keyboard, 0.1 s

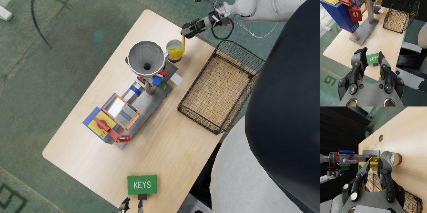R 91 934 484, -87 46 -18, 32 80 51, 21. L -81 867 -130, 14 47 87, 99 0 -16, 29. Camera 1107, 0 98 20, 100 0 0

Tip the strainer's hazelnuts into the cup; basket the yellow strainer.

R> d1 f4 w2 k3 e2 l1 x21
